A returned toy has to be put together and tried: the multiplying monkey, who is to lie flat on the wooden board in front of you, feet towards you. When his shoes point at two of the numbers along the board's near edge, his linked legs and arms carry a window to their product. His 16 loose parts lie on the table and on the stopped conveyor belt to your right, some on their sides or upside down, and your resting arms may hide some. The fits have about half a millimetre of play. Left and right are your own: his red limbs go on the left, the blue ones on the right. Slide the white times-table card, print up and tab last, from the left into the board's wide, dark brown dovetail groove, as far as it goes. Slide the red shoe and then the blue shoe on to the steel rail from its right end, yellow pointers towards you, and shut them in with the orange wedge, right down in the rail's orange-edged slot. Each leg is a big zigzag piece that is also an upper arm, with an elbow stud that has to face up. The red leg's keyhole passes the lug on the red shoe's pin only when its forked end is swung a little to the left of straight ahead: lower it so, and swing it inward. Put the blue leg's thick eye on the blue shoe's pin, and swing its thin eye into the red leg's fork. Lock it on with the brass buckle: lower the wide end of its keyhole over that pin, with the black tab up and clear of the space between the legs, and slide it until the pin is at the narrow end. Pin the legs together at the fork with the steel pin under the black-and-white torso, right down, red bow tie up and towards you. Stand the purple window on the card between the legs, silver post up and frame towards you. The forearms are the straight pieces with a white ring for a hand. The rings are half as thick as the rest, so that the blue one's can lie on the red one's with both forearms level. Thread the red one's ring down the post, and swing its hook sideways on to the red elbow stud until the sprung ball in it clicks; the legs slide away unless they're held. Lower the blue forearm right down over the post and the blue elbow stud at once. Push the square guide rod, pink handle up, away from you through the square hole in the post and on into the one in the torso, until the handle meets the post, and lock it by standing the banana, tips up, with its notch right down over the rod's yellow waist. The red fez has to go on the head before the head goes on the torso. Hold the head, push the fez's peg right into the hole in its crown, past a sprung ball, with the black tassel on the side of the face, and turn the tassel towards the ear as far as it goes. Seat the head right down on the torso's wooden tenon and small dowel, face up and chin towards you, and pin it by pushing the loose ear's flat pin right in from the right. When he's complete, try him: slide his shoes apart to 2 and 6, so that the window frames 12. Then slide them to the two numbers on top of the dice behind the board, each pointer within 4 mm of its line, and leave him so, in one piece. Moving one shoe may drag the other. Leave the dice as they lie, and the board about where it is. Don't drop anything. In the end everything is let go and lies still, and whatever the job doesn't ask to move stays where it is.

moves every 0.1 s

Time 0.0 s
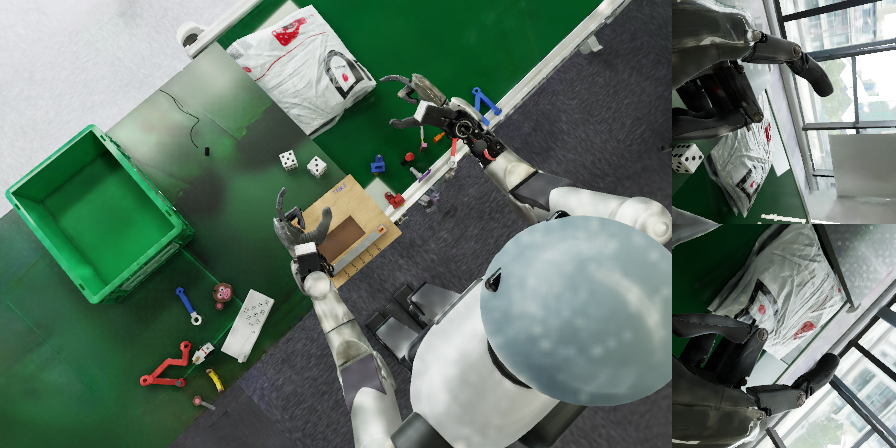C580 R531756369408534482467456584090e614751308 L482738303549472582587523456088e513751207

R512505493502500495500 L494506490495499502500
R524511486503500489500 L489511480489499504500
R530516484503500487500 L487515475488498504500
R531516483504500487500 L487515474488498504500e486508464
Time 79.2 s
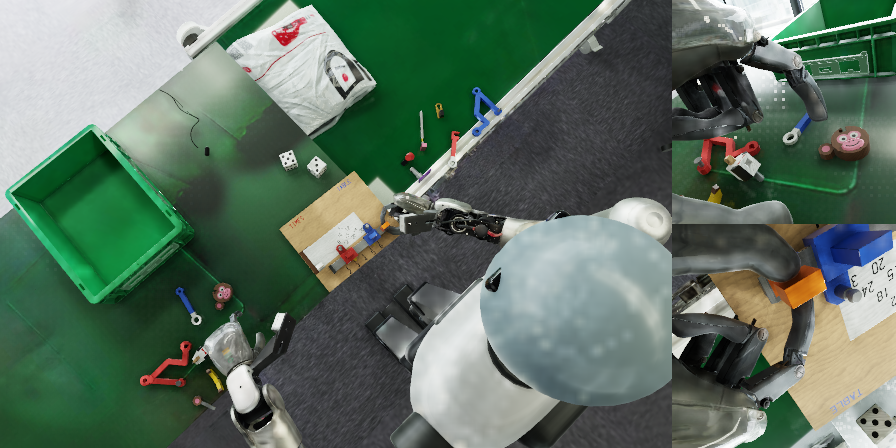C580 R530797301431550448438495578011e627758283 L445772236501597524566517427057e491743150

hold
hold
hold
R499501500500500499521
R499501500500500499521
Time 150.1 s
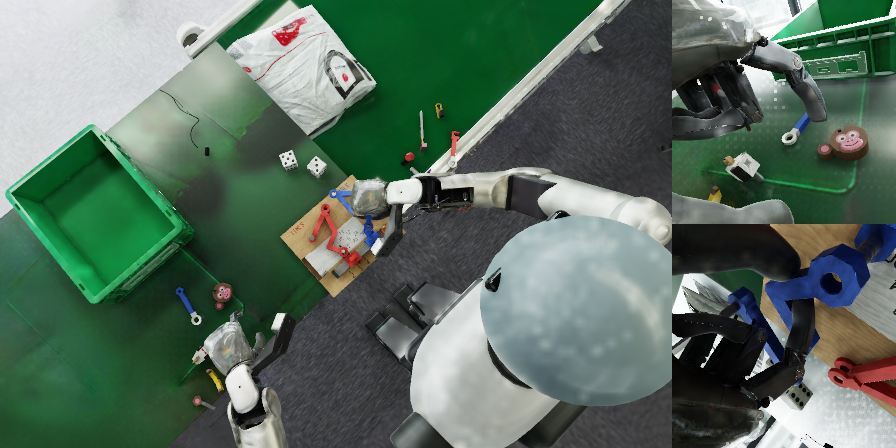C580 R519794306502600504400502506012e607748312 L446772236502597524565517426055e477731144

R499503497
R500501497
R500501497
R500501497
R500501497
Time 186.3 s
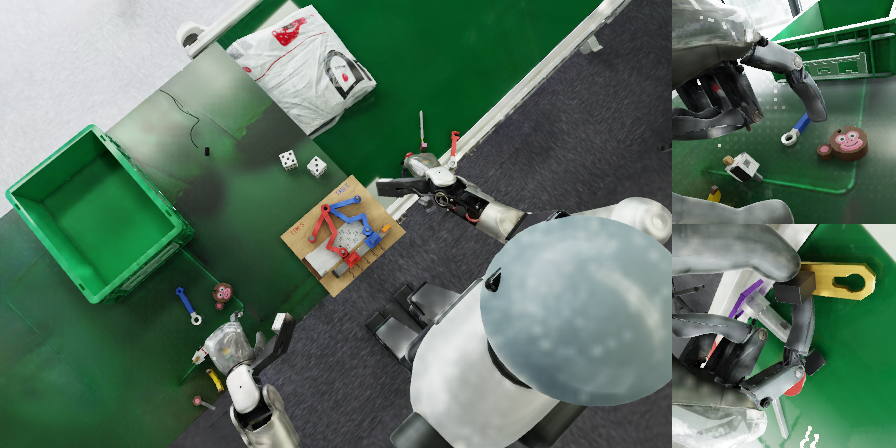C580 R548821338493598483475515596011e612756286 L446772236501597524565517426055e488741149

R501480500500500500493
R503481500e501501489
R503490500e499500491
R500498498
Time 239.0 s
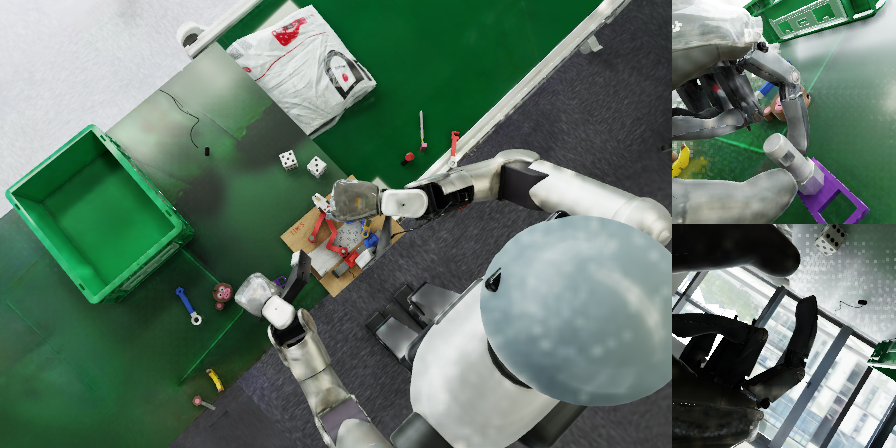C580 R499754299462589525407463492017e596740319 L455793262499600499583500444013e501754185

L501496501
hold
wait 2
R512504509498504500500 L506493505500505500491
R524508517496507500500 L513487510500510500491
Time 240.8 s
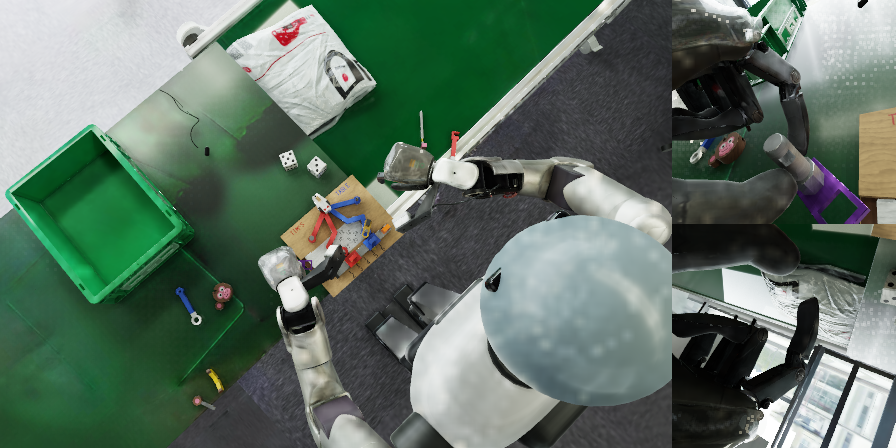C580 R530763321470594517411466529020e629747318 L473786275499600501548501413013e495752188

R530512519495508499505 L514499513500512501491e484494506
R521509513497505499500 L508499508500508501491e487495503
R520508513496505499507 L506499508500508501491
R525508517495507500507 L512500511500511501491
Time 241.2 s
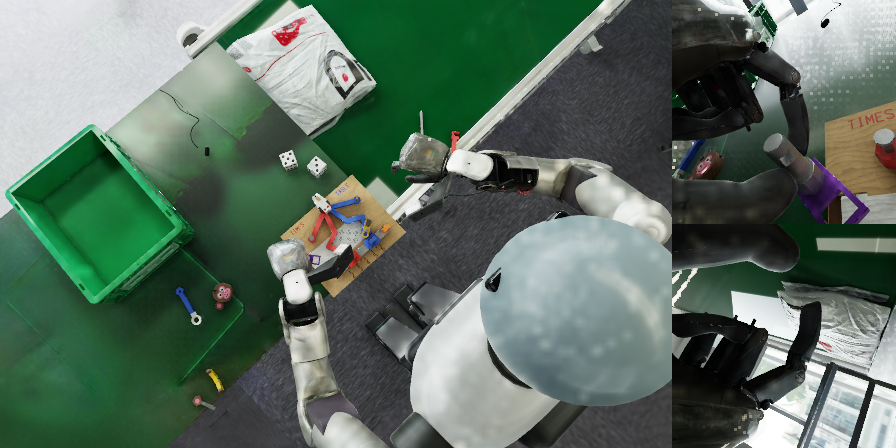C580 R540766328472595514414468540026e639747316 L479785279499600501535501406013e491750190

R530511520495509499505e525500489 L514499513500512501491
R521509512496506499500e516501489 L508499509500508501491
R520509510496505499510 L508499509500508501491
R525508516495507499510 L512500511500511500491
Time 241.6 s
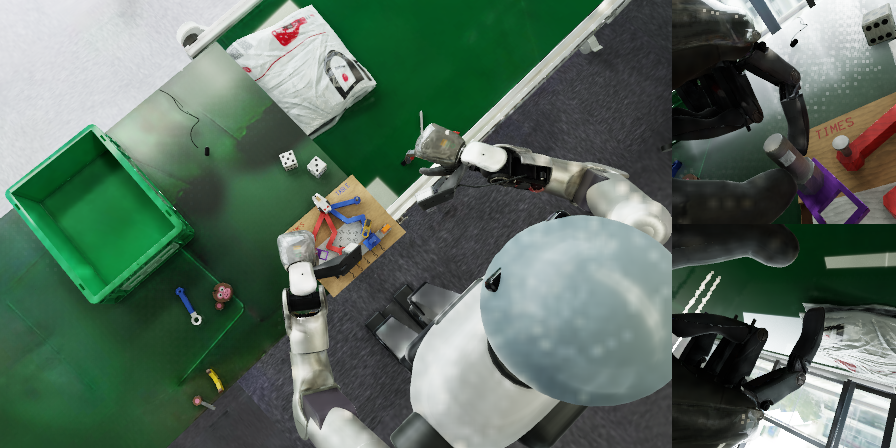C580 R549769334473596511418472550033e647746313 L484786283499600501521501402013e488748194

R530510520495508499506 L514500513501512500491
R521508513497505499500 L508499510501507501491
R521509512496505499512 L509499509500508501491
R525509517495507500512e516497491 L513500511500511500491
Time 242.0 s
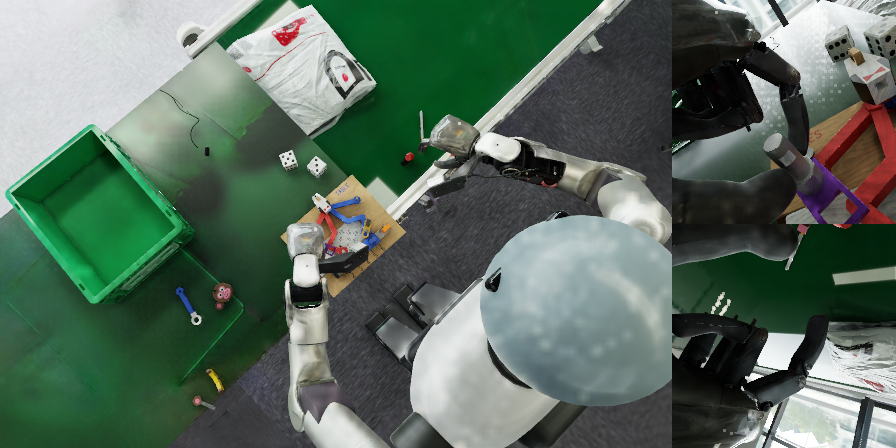C580 R559772341474596508423475559042e654744312 L489786287499600502507502400013e486747198

R530512520495509499506e517496491 L514499514500512501491
R520509511496506499500 L509499510500508501491
R521509512496505498512 L509499510501508500491
R525509518495507499512 L512501511500511500491
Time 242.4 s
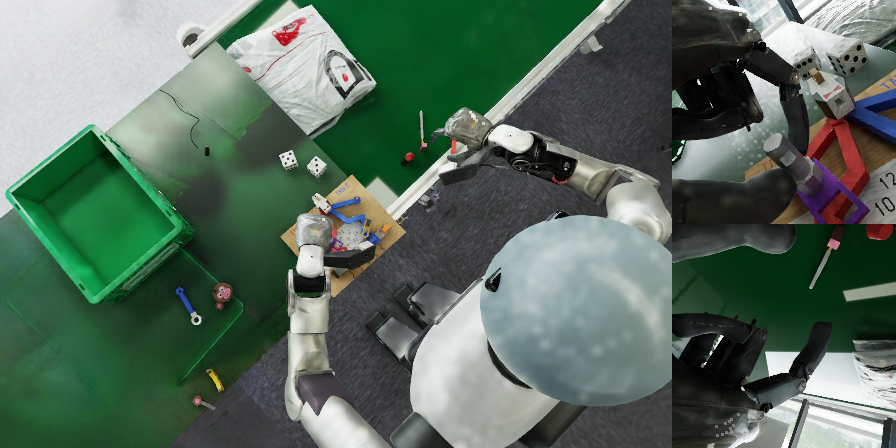C580 R568775348476597504429480568051e659742310 L494786291500600502493502400013e484744203

R529510520495508499506 L514501513500512501491e492489518
R520507512497505500500 L509499510501508501491
R509504504 L509504510500508501491
R502502500 L512510511500510501491
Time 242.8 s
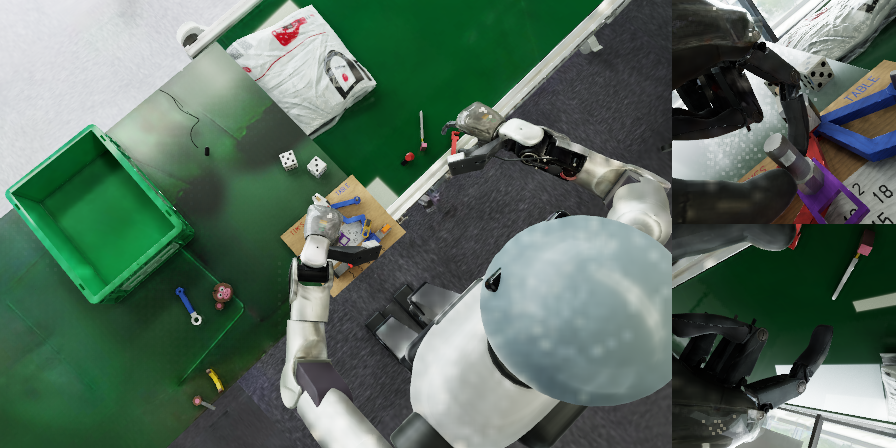C580 R575778352476597502433482573053e663740309 L499788295499600502479502402013e483741209

L513509511500510501491
L509507509500508500491
L505503506500504500491
L501505503
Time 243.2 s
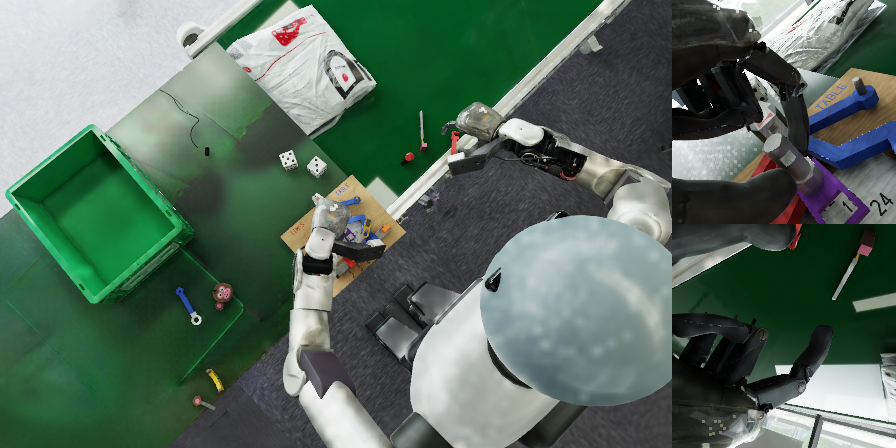C580 R575778352476597502433482573053e663740309 L502791298500600503470502405013e485739214

L500507502e497496505
L500507501e497495504
L497506501500501501491
L498506501
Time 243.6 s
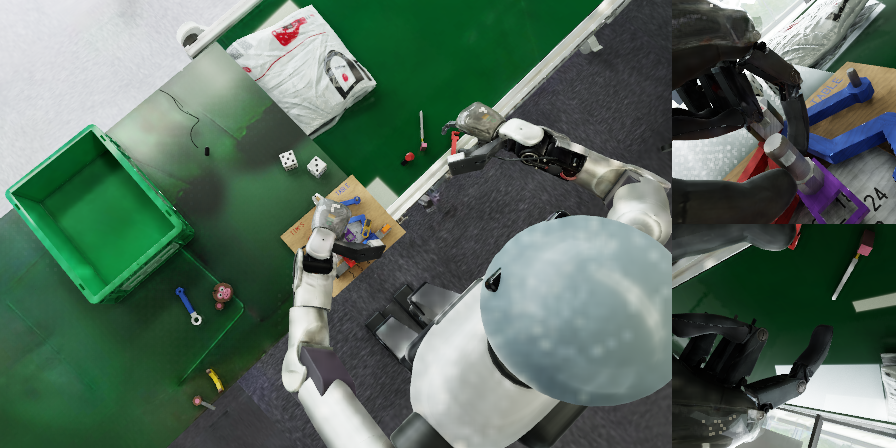C580 R575778352476597502433482573053e663740309 L503793299500600502470502405013e484738215

L500505501
L501505501
L500504500
L500502500
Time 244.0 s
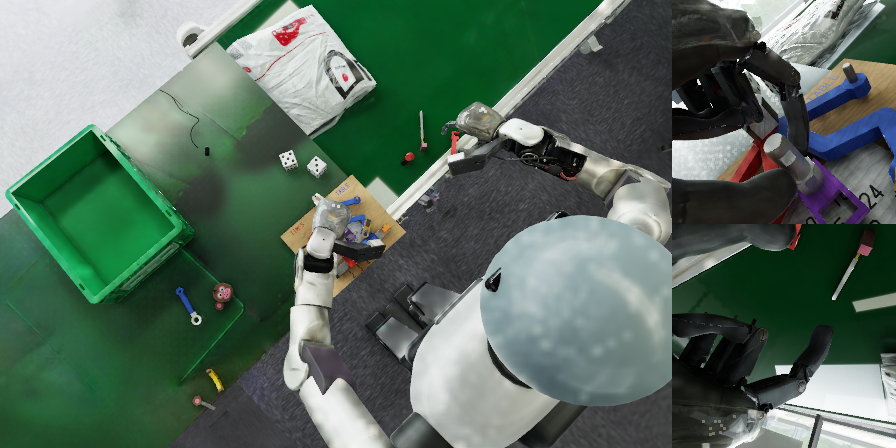C580 R575778352476597502433482573053e663740309 L503795299499600503470502405013e485738216

hold
hold
hold
L500502500500501500491
L501503500
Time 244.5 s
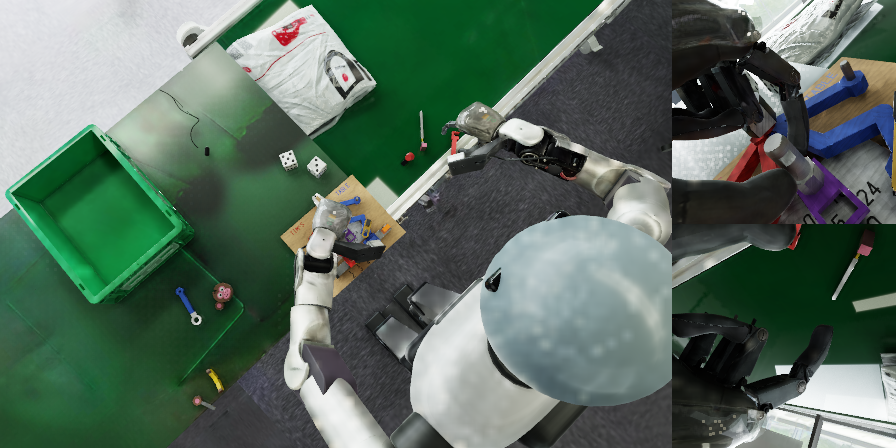C580 R575778352476597502433482573053e663740309 L503796299500600502469502405013e485738216

hold
hold
L499502500
L499504500
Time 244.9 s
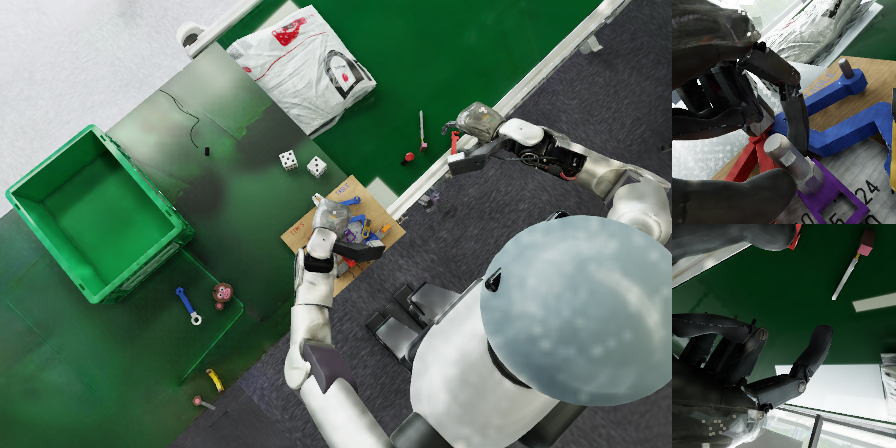C580 R575778352476597502433482573053e663740309 L503796299499600503469502405013e486738216

L500504500
L501504500
L501502500
hold
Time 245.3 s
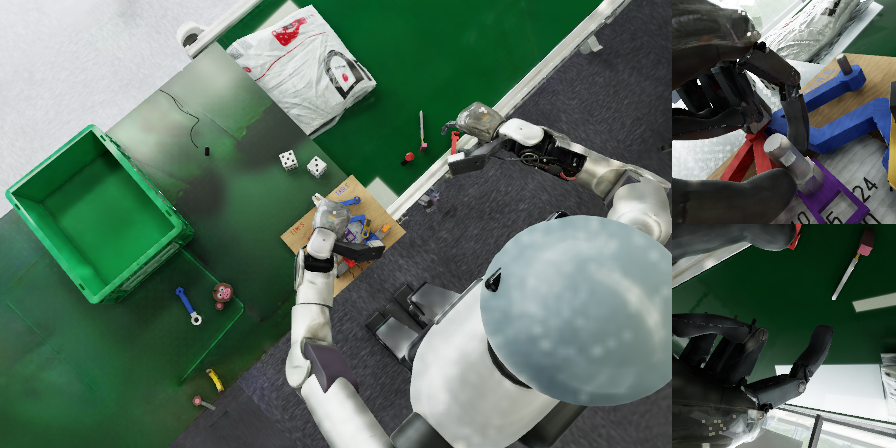C580 R575778352476597502433482573053e663740309 L503797299499600503469502405013e486738217

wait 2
L500501500500501500521
L500501500500501500521
L500501500500500500513
hold
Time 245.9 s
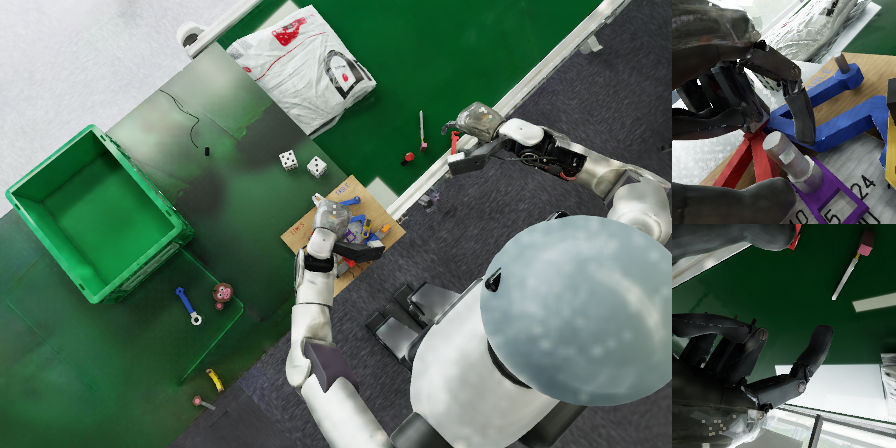C580 R575778352476597502433482573053e662740309 L503798299499600503468502405025e486738217

hold
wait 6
R504514500502502494500 L499492499
R507529500504503488500 L499485498
R505528498504502489500 L498486498
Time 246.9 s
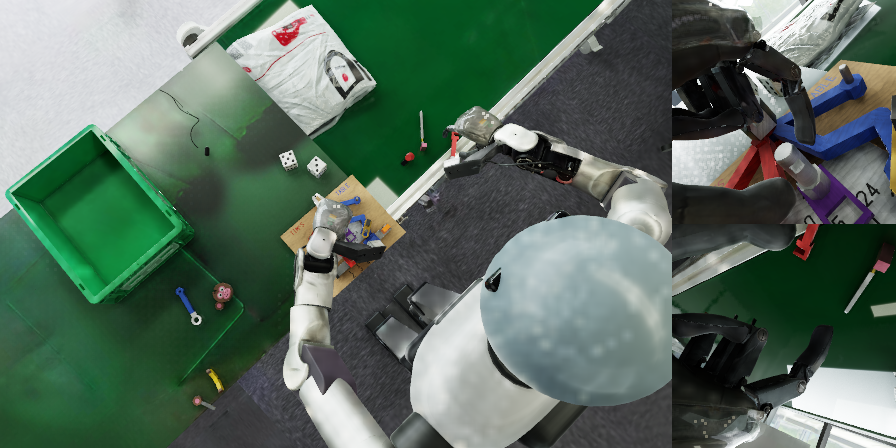C580 R577785352487599506434487574054e661741308 L503794299500600503468502405025e485738216

R504526499504502490500 L498483498
R506531499505503488500 L499478498
R505526499504503489500 L498480500
R504526499504502489500e485513489 L498490500
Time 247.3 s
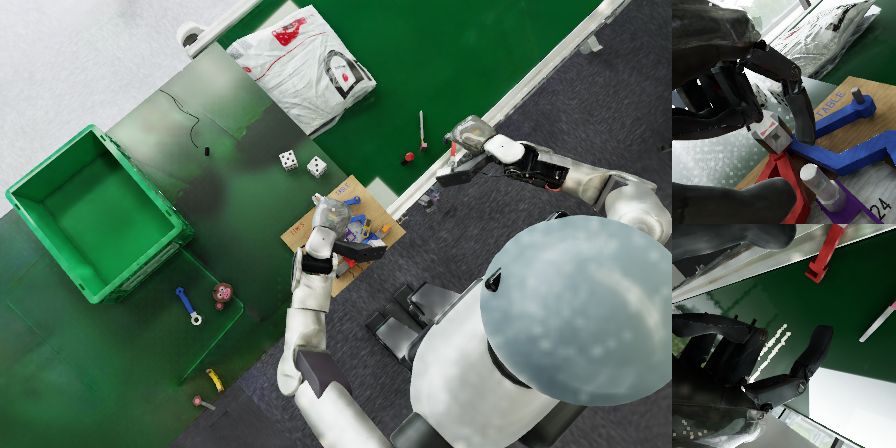C580 R580797352504599513435493575054e657744307 L503787298500600503468503405025e482738214

R504528500505502489500e483514486 L498497500
R502527496503503491500
R500514498502502495500
R500511499502501496500
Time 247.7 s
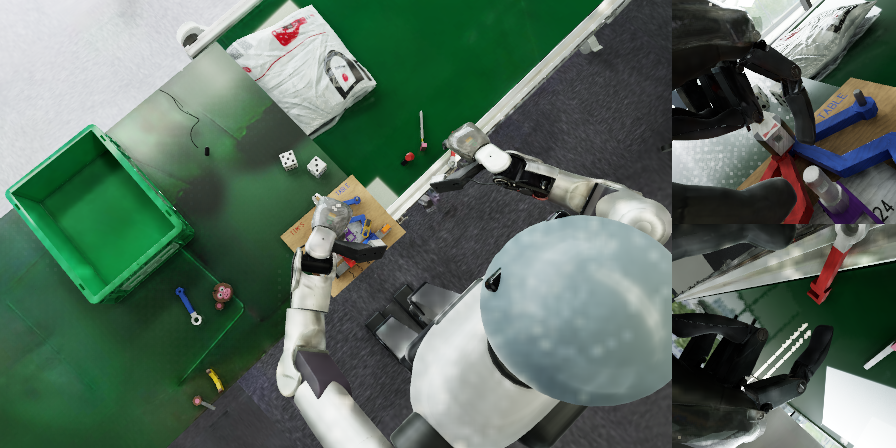C580 R582806352516597518436497577054e652748303 L503787298500600503468503405025e482738214

R502513500502501495500
R501512499502501495500e489508489
R500509501502501496500e490508489
R500510497500501497500
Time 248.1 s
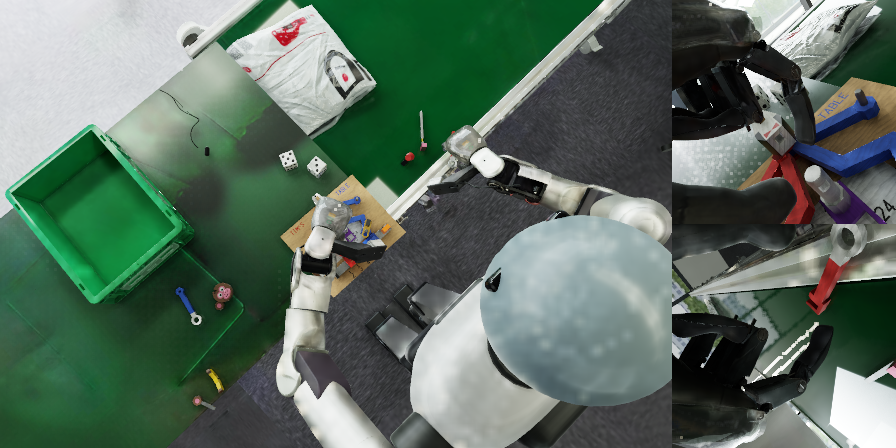C580 R583810352523595520437499578054e649750301 L503787298500600503468503405025e482737214

R501507498 Le496497501
R500505500501501498500 Le496496501
R500505500502501498500
R499505500501500498500
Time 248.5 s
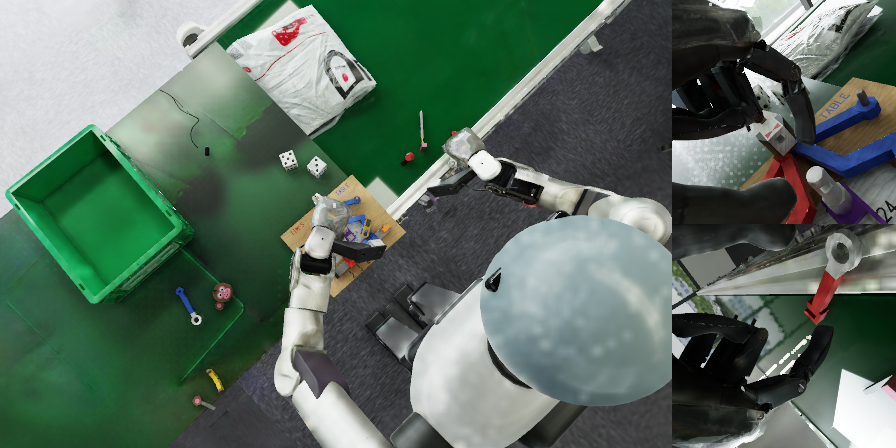C580 R584813351526594521438500578054e648751300 L502787298499600503468503405025e481737214

R499505500501500498500
R499503501
hold
hold
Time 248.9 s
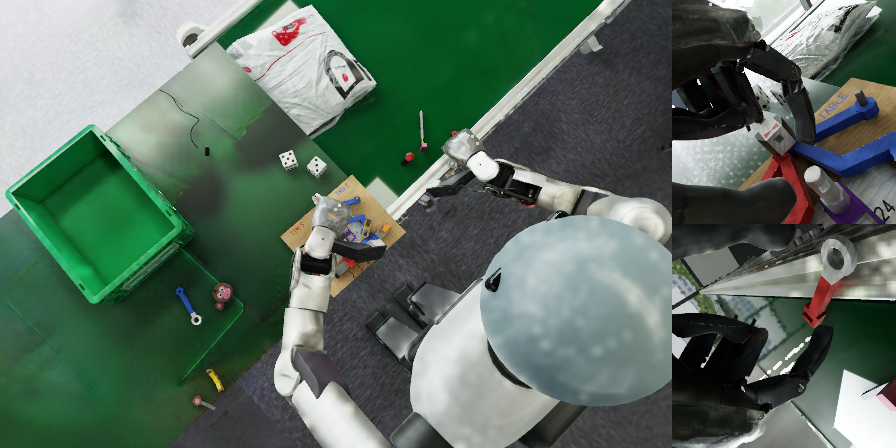C580 R584814351528594521438501578054e647751300 L503787298500600503468503405025e481737214

R498499500
hold
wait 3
R501509501502501500483
R503519503503501500483
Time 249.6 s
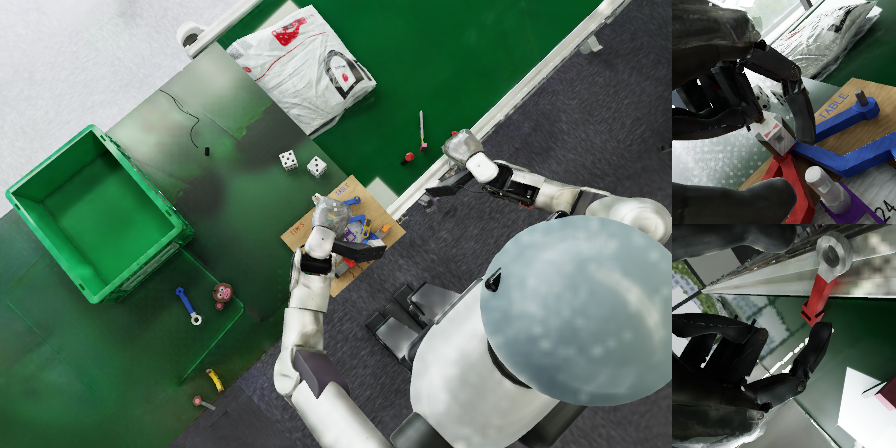C580 R584817352528593523438498579045e646752300 L503787298500600503468503405025e481737214

R504521502501501500489
R504516503
R502510502
R500506500
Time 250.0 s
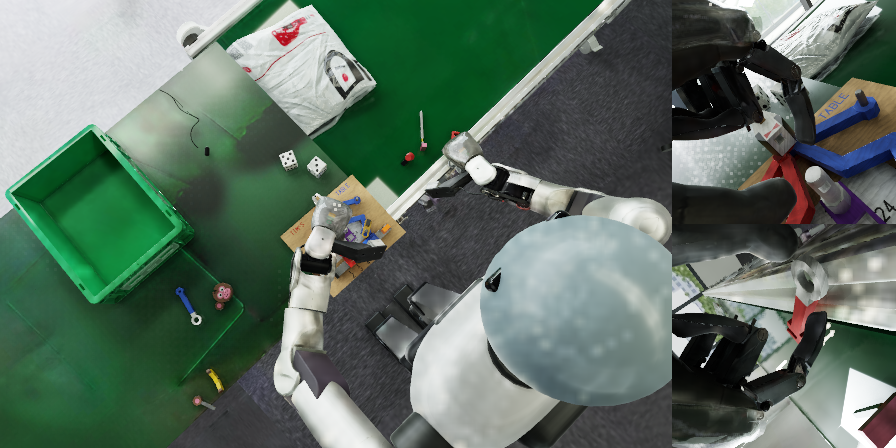C580 R585822353528593524439498579037e644752300 L503787298500600503468503405025e481737214

R499504500500499500489
R500504500500499500489
R500503500500500500473
R500502499500500500477
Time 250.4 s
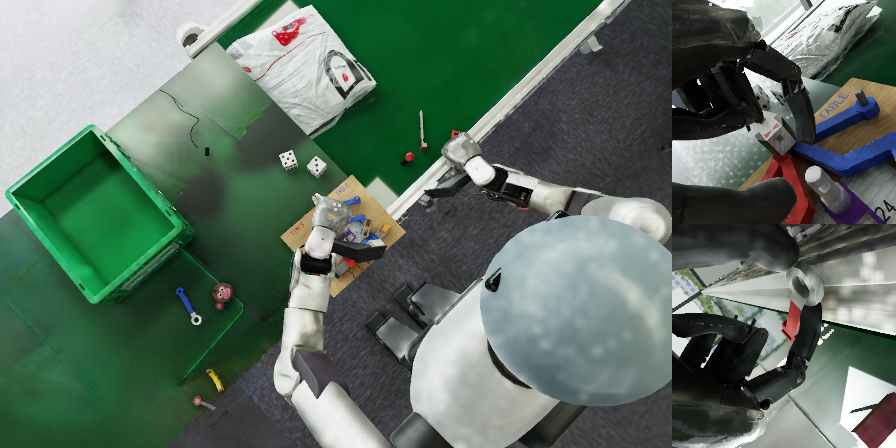C580 R585823353528593524439497579025e643753300 L503787298500600503468503405025e481737214

R501501499500500500479
R501501499499500499479
R501501499499500499479
R501493499
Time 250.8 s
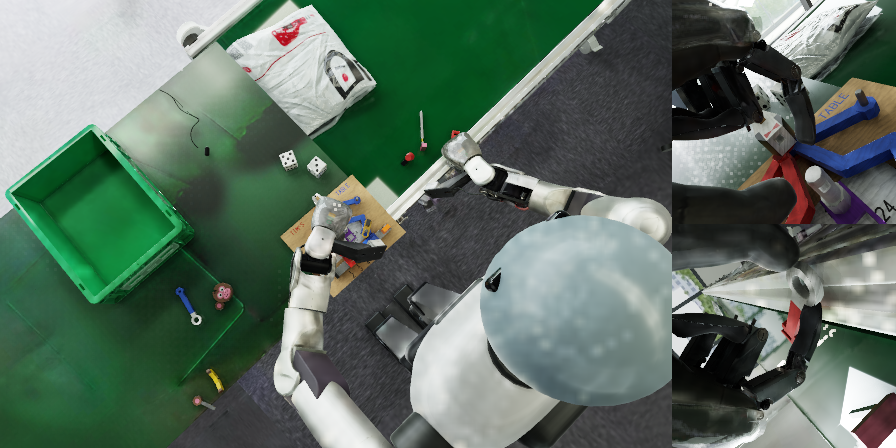C580 R584823353528593524438498579025e643753300 L503787298500600503468503405025e481737214

R501484499
R502479501
R503479501
R503487501
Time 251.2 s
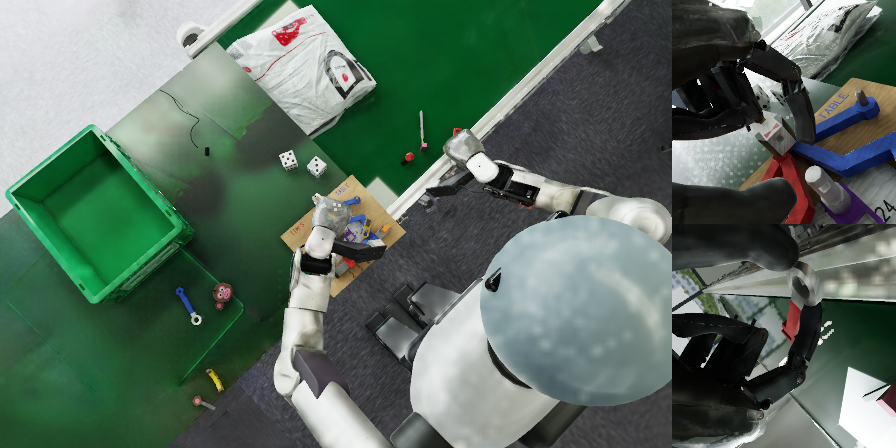C580 R584815352528593524438498579025e647752300 L503787298500600503468503405025e481737214

R502496502
R502500501
R502500501
R502499501
R501499501
R501500501
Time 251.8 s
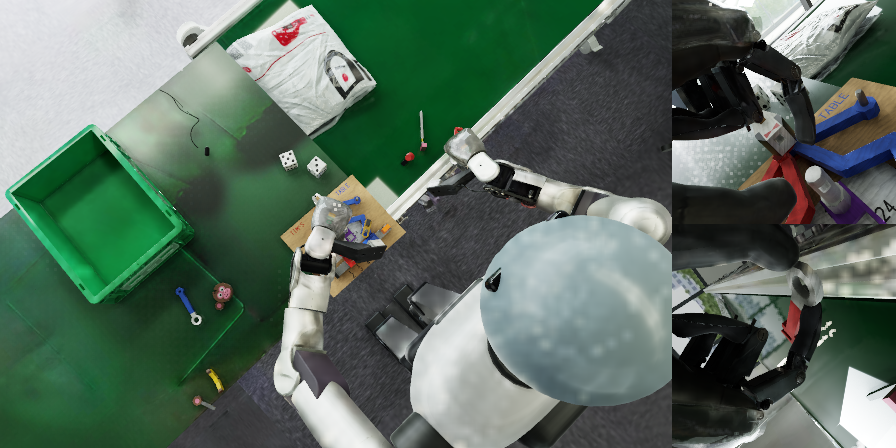C580 R585815353528593524438499579025e647751300 L503787298500600503468503405025e480737213

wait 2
R491490496494500504490 L500488495505495495500
R481480491487499508490 L500476489510491491500
R476475489485498510490 L500475484511489490500
R476474490485499510490 L501476483511489489500
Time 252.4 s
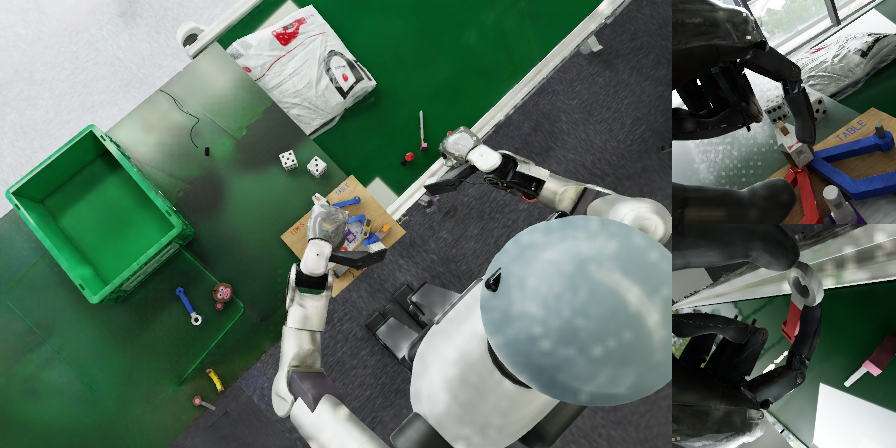C580 R578808348518598506438507578025e647751301 L503777295510598518482519404026e479741202

R475474490484499510490 L502475485511489489500
R474475489484499510490 L501475486511489489500
R474475489485499510490 L501475489511490489506
R474474489485499510490 L500476492511489489506
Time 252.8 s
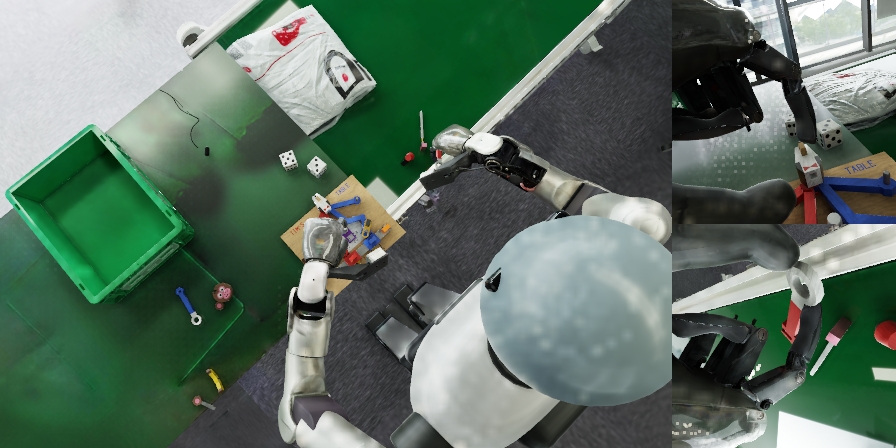C580 R569798343505598482435517574025e642752303 L502766290521591536502537407028e482746191

R474474489485499510490 L501474497511489489506
R473474489484498511490 L501474499511490489505
R473475488484498511490 L500473504511490489506
R474475489485499510490e475504499 L500473507511489489506
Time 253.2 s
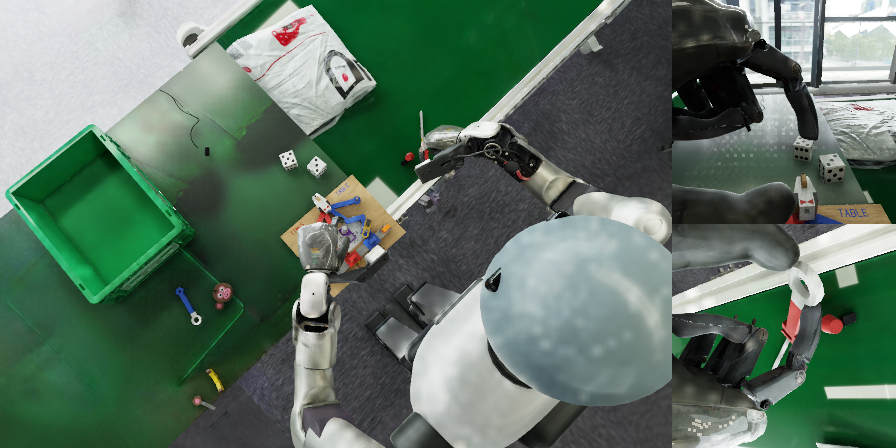C580 R559788339492591459431524568025e635753304 L502754291526580554523549416032e488749186

R474475488484499510490 L500472510512489489509
R473474488483499510490 L500473512512489489507
R473475488484499510490 L499473513512489489508
R472475488484499511490e480499504 L500473514512490489507
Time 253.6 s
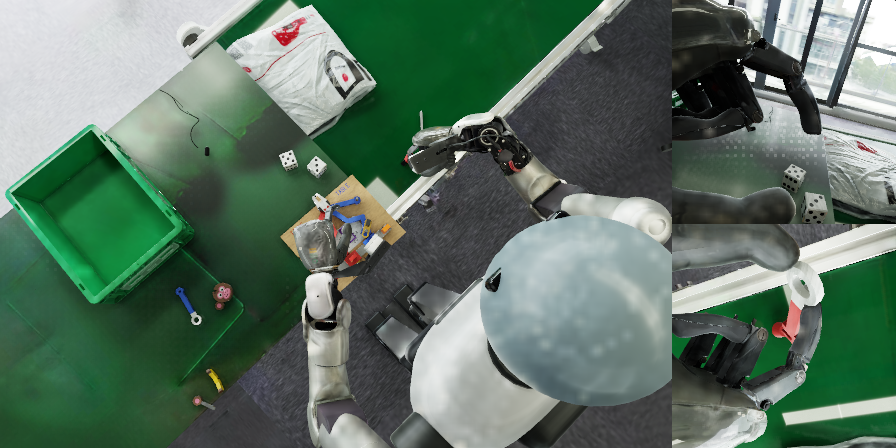C580 R549777334481576438426530560025e624754304 L501743296527564571543558431040e496752189

R473475487484499510490e482498505 L504490520508493492506
R476476490485499509490 L508508526503496496505
R475475488484499510490 L507508517
R474475487484499510490 L504500506
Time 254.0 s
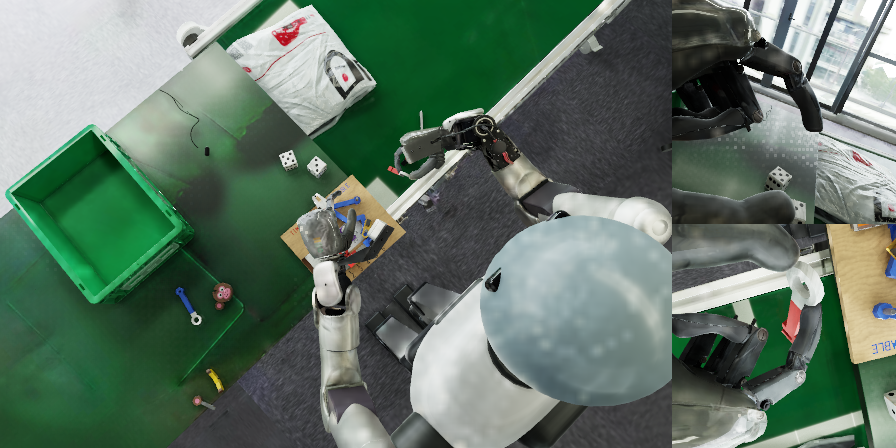C580 R540768329473557422421533552025e616753305 L503744304527559576550558436042e502753195

R473475487484499510490e485496504
R474474487484499510490e490496507
R478478490485498508490
R476477488484498509490
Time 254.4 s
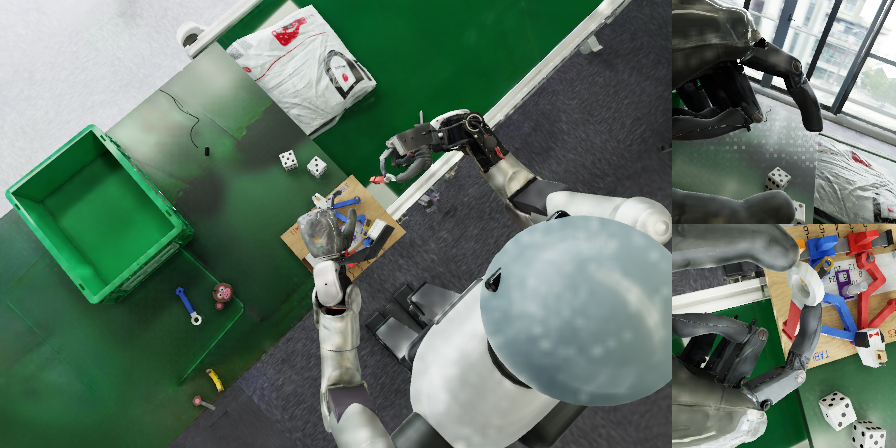C580 R530758324468533411416533543025e610752306 L503743304527559576550559436042e502753195

R474475486484499510490
R475475486484499510490e490496504
R477477488485499509490e495496508
R484484493489499506490
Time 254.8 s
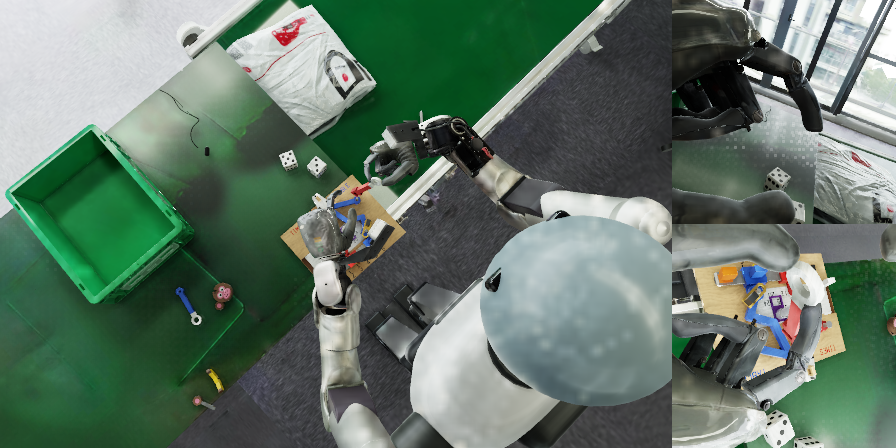C580 R521748319466507406411530535025e605750306 L503743304527559576550559436042e502753195

R485485493491499506490
R490490494494499504490
R492492495495499503490e503498509
R492492495495499503490e505497511
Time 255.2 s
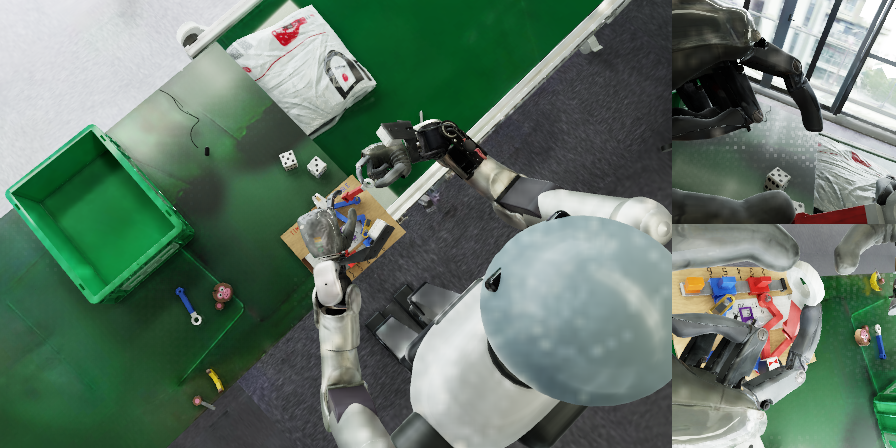C580 R517744317467496406409528531025e603750306 L503743304527559576550559436043e502753195

R494495498496500502490
R494494498496500502490
R494494496497500502490
R495494497497500502490
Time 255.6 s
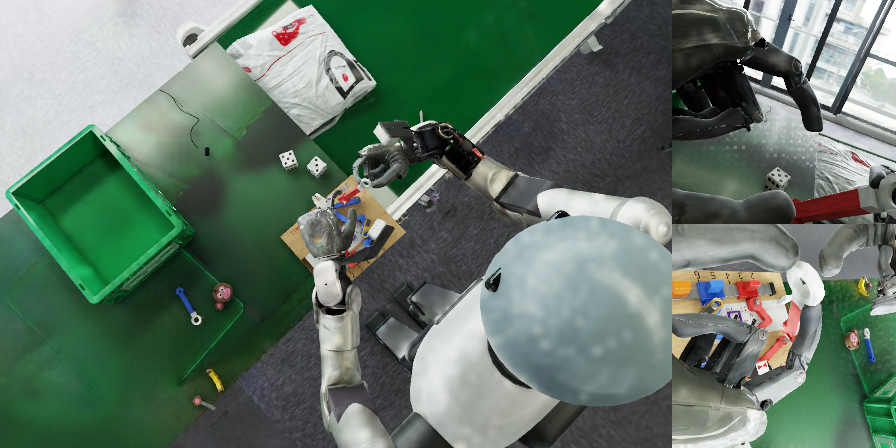C580 R515742316467491406408527529025e603749307 L503743304527559576550559436043e502753195

R495495497497499502490e501498506
R495495497497499502490e502497508
R496496499
R498497499499500501490
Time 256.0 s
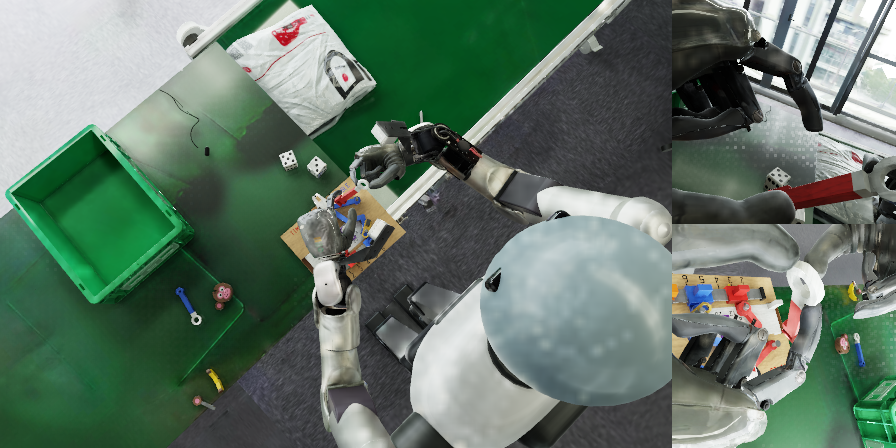C580 R513740315468487406408526528025e603748309 L503743304527559576550559436043e502753195

R499499499
hold
hold
hold
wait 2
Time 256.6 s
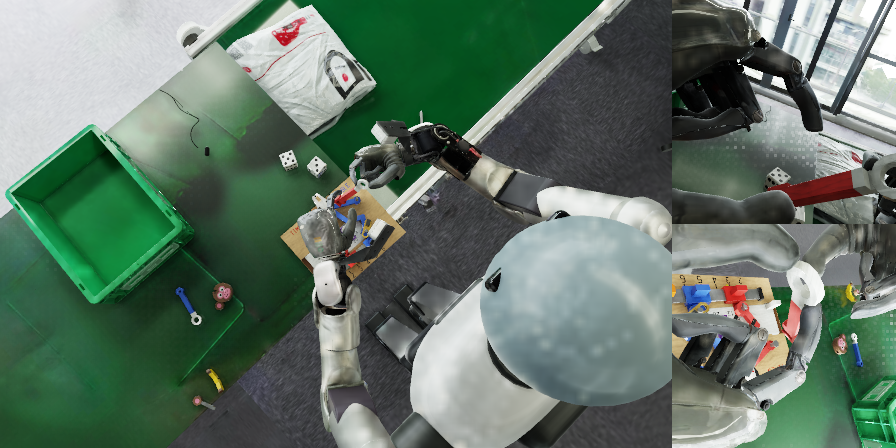C580 R513740315468486406407526528025e603748309 L503743304527559576550559436043e502753196

L502505506500500500490
L503509512500500500490
L504508511
L503505509500500500493
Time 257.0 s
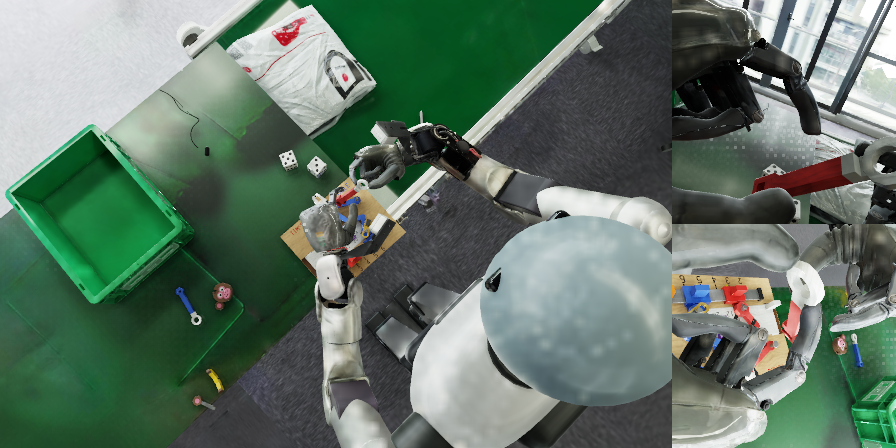C580 R513740315468486406407526528025e603748309 L504746307527559576550559436036e503752198

L503505508500500500493
L502504507
L501503504
L501502503
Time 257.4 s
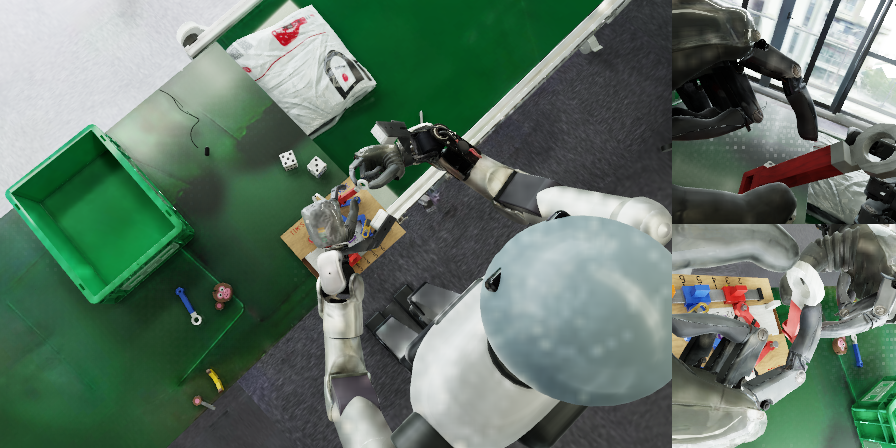C580 R513740315468486406407526528025e603748309 L505748310527559576550559436031e504752200

L502503504
L502503505e494498504
L501503505e493497504
L499503503
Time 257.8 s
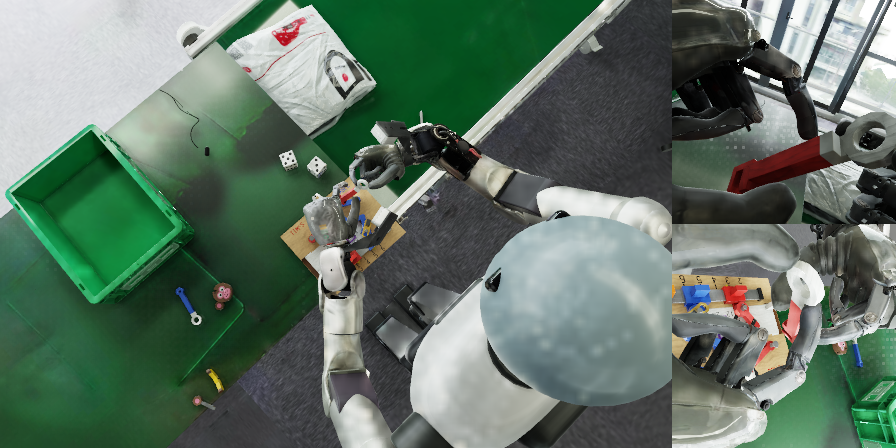C580 R513740315468486406407526528025e603748309 L506749311527559576550559436031e503751202

L500502501500500500471
L500501501500500499471
L500500500500500499492
L500500500500500500492
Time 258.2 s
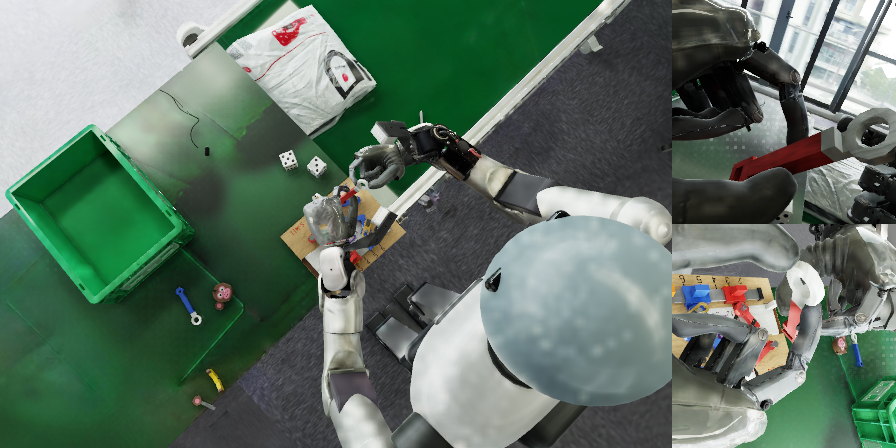C580 R513740315468486406407526528025e603748309 L506750312527559576550559436012e503751202

L500499500500500500492
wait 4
R500500500500500500523
R500500500500500500523
R500500500500500500514
hold
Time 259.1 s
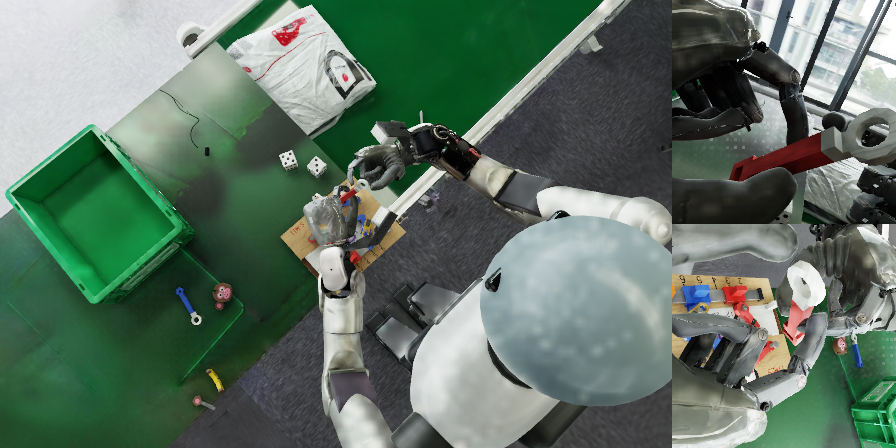C580 R513740315468486406407526527038e603748309 L506749312527559576550559436012e503751202

hold
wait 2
R503501511
R506503520
R506502518
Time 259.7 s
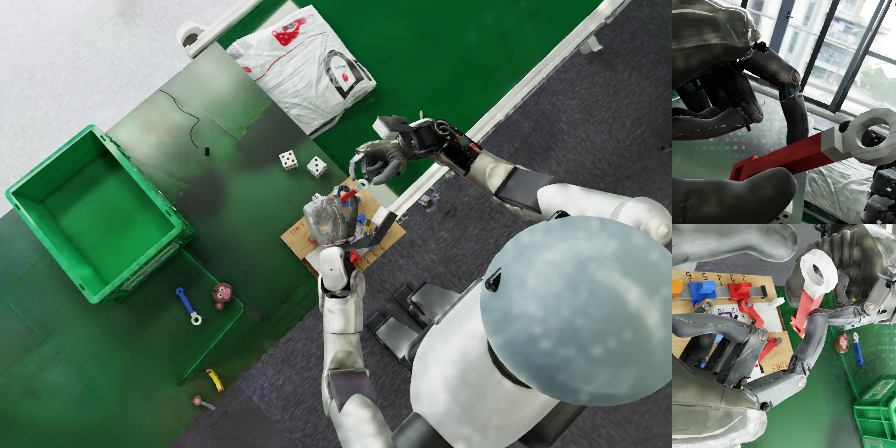C580 R514741319468486406407526527038e603747311 L506749312527559576550559436012e503751202

R505501516
R505502516
R505501516
R504501513
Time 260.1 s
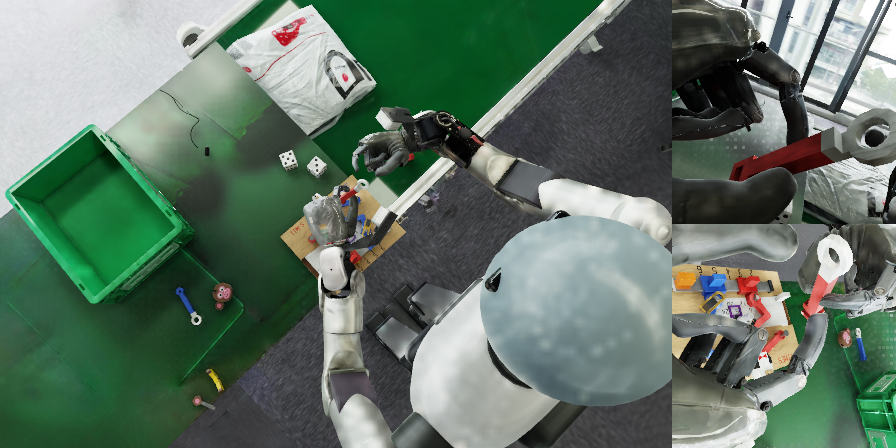C580 R516742324469486406407526527038e603745315 L506749312527559576550559436012e503751202

R503501511e504495511
R503501509e505495511
R503501509
R503501509
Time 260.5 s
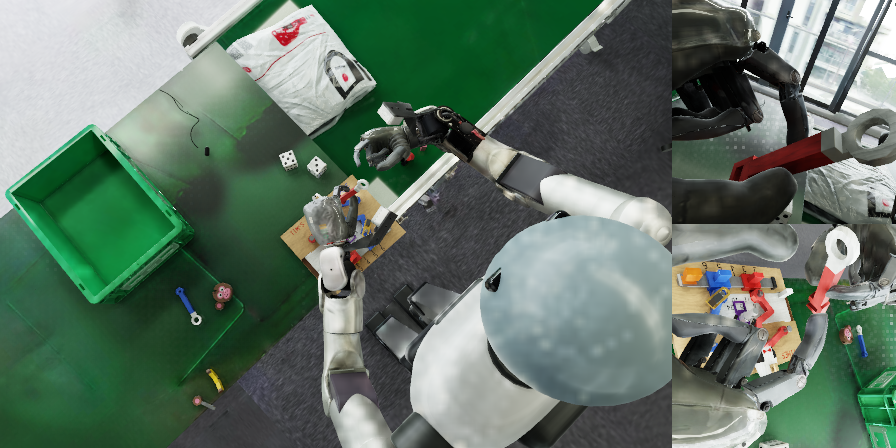C580 R517742327468486406407526527039e604744318 L506749312527559576550559436012e503751202

R503501508
R502501507
R501500504
R501500502
